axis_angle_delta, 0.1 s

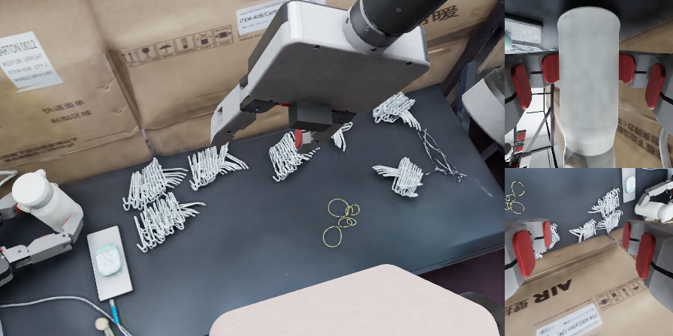R 353 -58 350, 19 28 -94, 25 92 32, 106. L 468 308 47, 42 -84 -36, 90 45 0, 45. Camera 82 36 897, 38 -11 -92, -29 -96 0

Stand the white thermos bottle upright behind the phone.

right position: 0.0 0.0 0.0
left position: 0.0 0.0 -0.2; rotation: 0.95 -0.15 0.25 0.2; gripper: 0.2
